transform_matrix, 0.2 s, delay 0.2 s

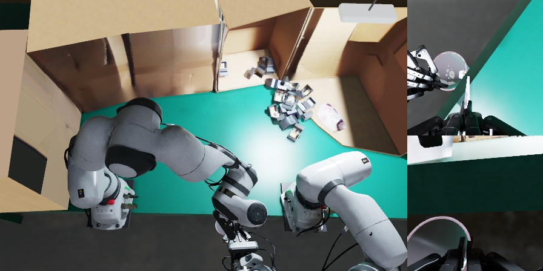R -101 -123 -111, 92 11 -37, 8 -99 -9, 7. L -70 -100 22, 19 14 -97, 77 59 24, 3. Camera -300 29 1284, 42 -1 -91, 2 -100 1
right matrix: 0.374 0.082 0.924 -0.101 -0.055 -0.992 0.110 -0.123 0.926 -0.092 -0.366 -0.111; gripper: 0.007
left matrix: -0.606 0.772 0.193 -0.070 0.795 0.591 0.136 -0.100 -0.009 0.236 -0.972 0.022; gripper: 0.003

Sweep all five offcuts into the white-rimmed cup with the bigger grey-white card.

right matrix: 0.372 0.078 0.925 -0.099 -0.060 -0.992 0.107 -0.125 0.926 -0.095 -0.365 -0.110; gripper: 0.000
left matrix: -0.587 0.787 0.190 -0.041 0.809 0.572 0.133 -0.076 -0.004 0.232 -0.973 0.073; gripper: 0.000
